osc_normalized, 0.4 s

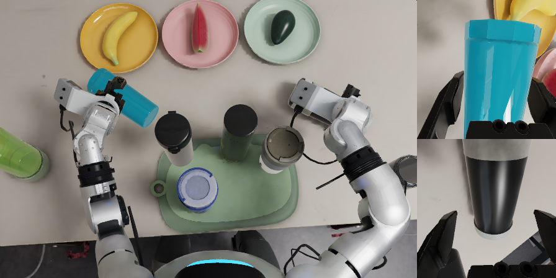R 368 -274 99, 35 -18 -92, 80 -44 40, 82. L 431 227 74, 66 0 -75, 66 -48 58, 64. Camera 76 16 939, 27 0 -96, -1 -100 0

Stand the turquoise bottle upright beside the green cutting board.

[0.000, 0.000, 0.000, 0.000, 0.000, 0.000, -1.00, -0.122, 0.153, 0.109, 0.411, -0.312, 0.188, 0.43]
